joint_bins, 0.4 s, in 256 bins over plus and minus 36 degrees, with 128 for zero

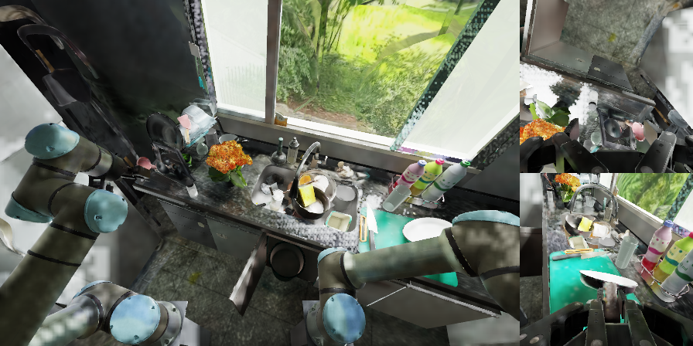R joints -8 -50 58 -51 -57 15, 202 -902 218, 63 53 -57, 72 -67 19, 23. L joints 73 -126 113 -103 -83 -16, 372 364 400, 43 0 -90, -2 100 0, 88. Camera -92 -57 959, 66 0 -75, 0 -100 0

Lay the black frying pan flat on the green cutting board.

123 139 121 136 131 119 0 128 128 128 128 128 128 255
